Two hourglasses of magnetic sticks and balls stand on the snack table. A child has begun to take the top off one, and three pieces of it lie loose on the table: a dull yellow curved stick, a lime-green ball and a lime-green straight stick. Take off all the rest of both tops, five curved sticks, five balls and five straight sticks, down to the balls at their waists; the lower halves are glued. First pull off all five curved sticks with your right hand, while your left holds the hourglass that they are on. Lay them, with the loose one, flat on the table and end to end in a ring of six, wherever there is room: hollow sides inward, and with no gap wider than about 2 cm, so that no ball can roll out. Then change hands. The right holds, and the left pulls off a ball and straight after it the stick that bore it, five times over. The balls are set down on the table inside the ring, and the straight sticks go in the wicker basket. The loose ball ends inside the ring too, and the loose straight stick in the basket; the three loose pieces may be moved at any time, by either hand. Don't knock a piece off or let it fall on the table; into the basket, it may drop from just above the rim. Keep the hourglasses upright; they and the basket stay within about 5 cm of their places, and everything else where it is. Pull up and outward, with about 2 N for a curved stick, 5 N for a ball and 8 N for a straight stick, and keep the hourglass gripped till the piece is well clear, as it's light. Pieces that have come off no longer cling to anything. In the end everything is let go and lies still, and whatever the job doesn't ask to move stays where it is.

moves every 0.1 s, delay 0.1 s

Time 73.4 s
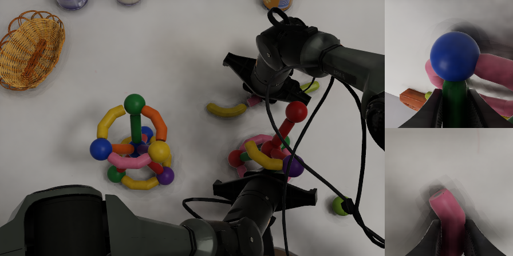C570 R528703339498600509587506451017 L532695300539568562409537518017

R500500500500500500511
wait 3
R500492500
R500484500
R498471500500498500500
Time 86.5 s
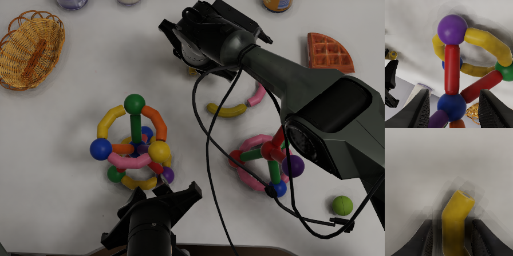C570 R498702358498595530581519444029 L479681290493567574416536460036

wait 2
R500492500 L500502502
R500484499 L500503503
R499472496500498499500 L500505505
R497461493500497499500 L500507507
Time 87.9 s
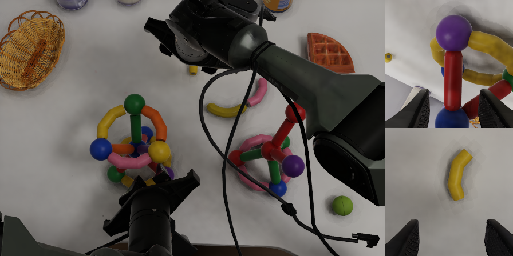C570 R495679347496595530592515465050 L478686296493566575416537459036

R495469464499483498500 L501513511
R496469464499482498500 L501513510
R496470463500482498500 L501512509
R495470463500481498500 L501512508
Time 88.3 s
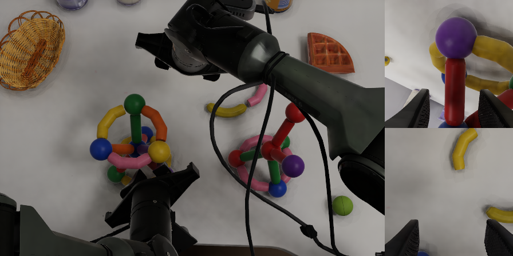C570 R494669337493595529598513483050 L478689300493566575416537459036

R494471463500480497500 L501511508
R493471463500479497500 L501510507
R493472462501478497500 L501510506
R492474461501478497500 L501509505
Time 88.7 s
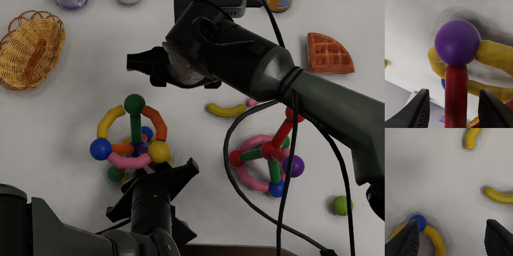C570 R492660327489595529599510505050 L478691302493566575416537459036

R490478460501477497500 L501508504
R489482461500478497500 L501507503
R492488470500484498500 L501506502
R493494474500486498500 L501506502
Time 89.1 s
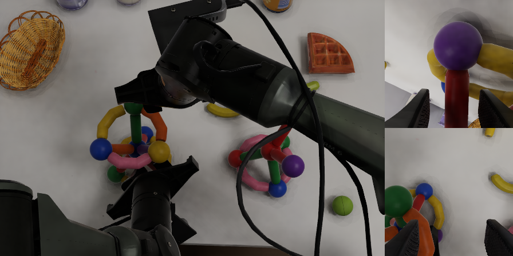C570 R488653317486595528596506529050 L478693303493566575416537459036

R493499477500488498500 L501506501
R492500477500488498500 L501505501
R493499483499491499500 L501505500
R495501489499494500500 L501505500499501501471
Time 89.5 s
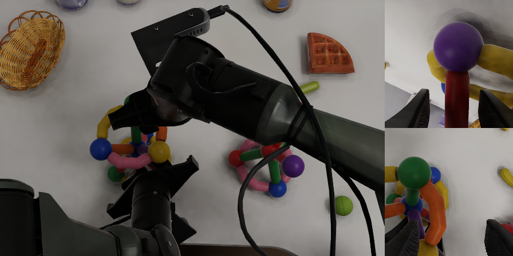C570 R486654311486595526591503541050 L478693304493566575416537459036

R496504494499496500500 L501504500500501500471
R495506495 L501502500500500500484
R494507495 L501501500500500500491
R493509496 L501501500500500500491
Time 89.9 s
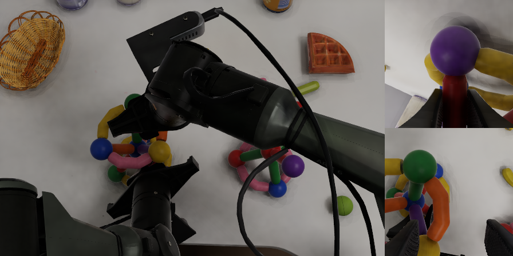C570 R486654310486596526590502544050 L478694304493566575416536460017

R493511496499498501500 L501501500500500500491
R493509496
R494506495
R495503495
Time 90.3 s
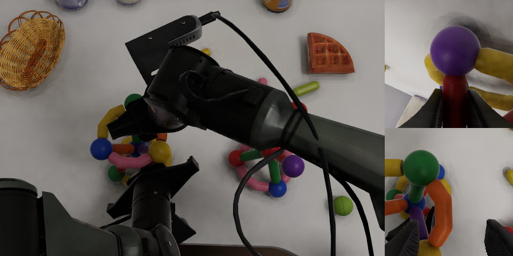C570 R485657310485596526590502544050 L478694304493566575416536460017

R496502495
R496502495
R496502495
R497502496
R498502497
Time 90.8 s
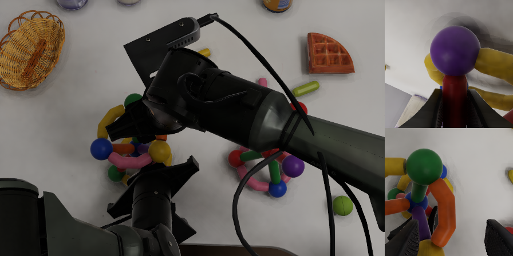C570 R485657309485596525589502545050 L478694304493566575416536460017

hold
hold
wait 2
R498507502
R497513503
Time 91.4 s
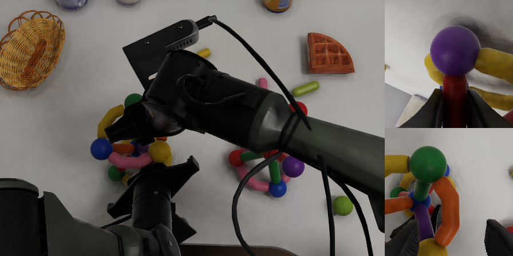C570 R484658309484596525589503545050 L478694304493566575416536460017

R496519504
R496521505
R497516506
R499511506
